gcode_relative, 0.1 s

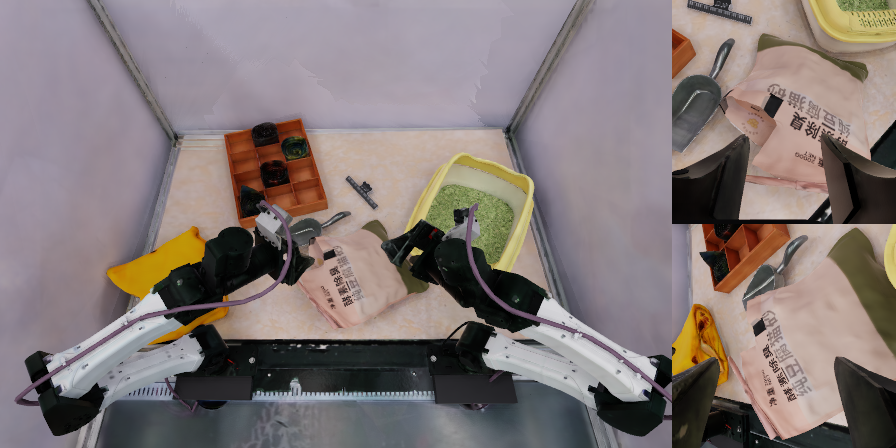R 182 -138 246, 81 38 -45, -4 -73 -68, 89. L 182 83 251, 63 -68 -39, -67 -72 18, 54. Camera -166 -16 970, 50 3 -87, 0 -100 -3

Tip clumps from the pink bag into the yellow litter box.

T1 G91 G1 X-8.5 Y-0.4 Z-6.0 A3.5 B2.7 C-1.1 S88.6
T2 G91 G1 X-8.6 Y-2.9 Z-3.5 A4.9 B-3.4 C-2.0 S53.0
